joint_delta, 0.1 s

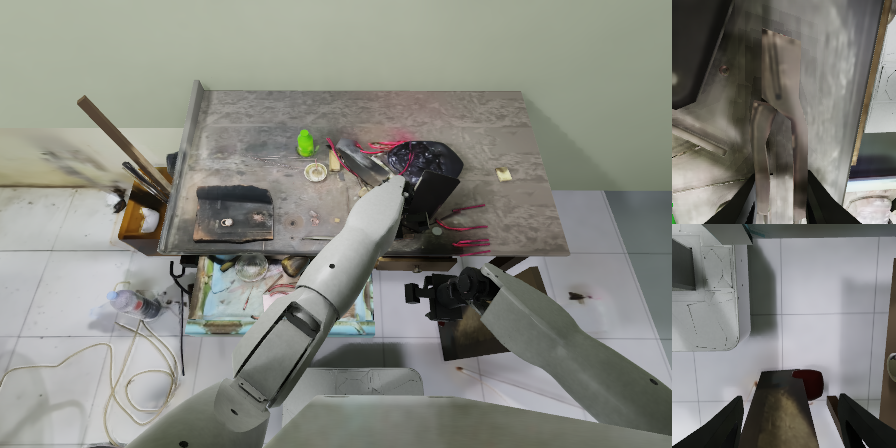R joints 5 -41 38 100 31 -28 57, 330 -173 21, 1 26 -97, 100 -1 1, 59. L joints 21 -5 -35 -57 -73 32 79, 515 -73 16, -9 -1 -100, -100 0 9, 28. Torso joints -193. Base. Head 0 66. Camera 162 60 879, 41 0 -91, 0 -100 0

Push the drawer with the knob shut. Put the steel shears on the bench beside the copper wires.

R500500500500500500500501 L504501489504506504499515 B500500500
